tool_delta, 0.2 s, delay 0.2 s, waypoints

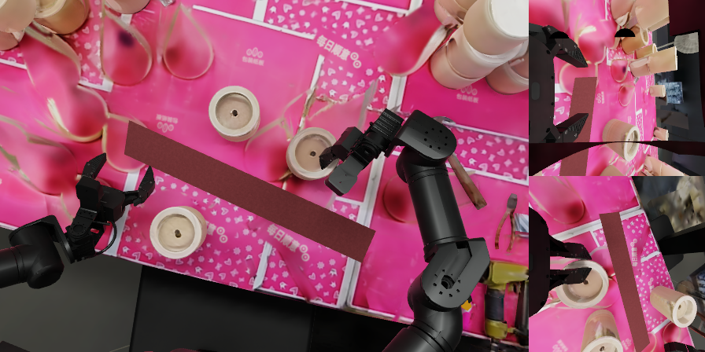R 157 1227 73, -22 95 -21, -77 -4 64, 21. L -328 1253 97, 21 63 75, 96 0 -28, 108. Camera 1352, 0 100 4, 100 0 0

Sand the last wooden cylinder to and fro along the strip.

R502503499499500500528 L500500500500500500500
